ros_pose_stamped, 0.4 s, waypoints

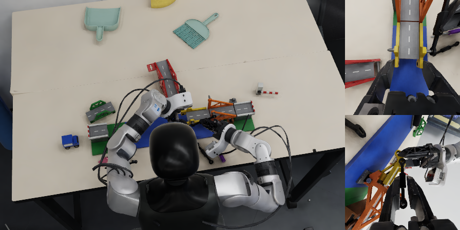R 293 -119 90, 67 64 -36, -3 51 86, 12. L 335 -63 59, 3 -60 -80, -100 -6 1, 52. Camera -355 48 1332, 48 -5 -87, -10 -100 0
right_pose: {position: {x: 0.2933, y: -0.1189, z: 0.0897}, orientation: {x: 0.167, y: 0.807, z: 0.466, w: 0.321}}
right_gripper: {position: 0.0116}
left_pose: {position: {x: 0.3348, y: -0.0628, z: 0.0593}, orientation: {x: 0.693, y: -0.646, z: 0.229, w: 0.223}}
left_gripper: {position: 0.0520}

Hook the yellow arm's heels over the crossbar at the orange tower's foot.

right_pose: {position: {x: 0.2996, y: -0.1187, z: 0.0908}, orientation: {x: 0.169, y: 0.807, z: 0.466, w: 0.319}}
right_gripper: {position: 0.0000}
left_pose: {position: {x: 0.3347, y: -0.0628, z: 0.0594}, orientation: {x: 0.693, y: -0.646, z: 0.229, w: 0.223}}
left_gripper: {position: 0.0386}
